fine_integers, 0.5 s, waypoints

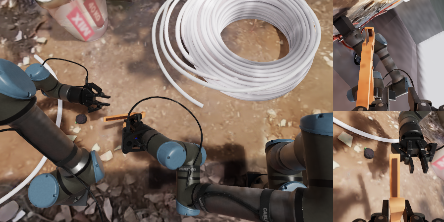R 257 170 340, 45 61 -65, 86 -8 51, 21. L 365 275 301, -20 -97 16, 85 -9 52, 29. Camera 83 -1 1155, 27 2 -96, 3 -100 -1
25682,16991,33966,-18540,-20710,-12716,2125,36471,27523,30090,13668,5855,-10023,2918

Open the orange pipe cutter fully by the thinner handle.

25726,16962,33893,-18566,-20731,-12702,36,34614,26112,30296,15672,4033,-9395,2968
